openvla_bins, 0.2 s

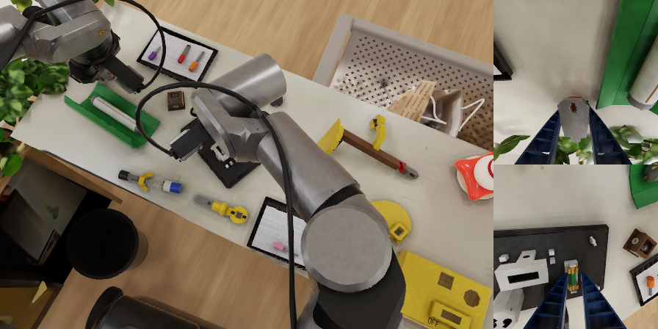R -59 -77 779, -17 8 98, -62 -78 -4, 17. L -331 -213 838, -19 10 98, -53 83 -19, 33. Camera 758, 0 -29 -96

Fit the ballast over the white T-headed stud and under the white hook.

128 128 128 128 128 128 47 129 127 111 123 131 123 0
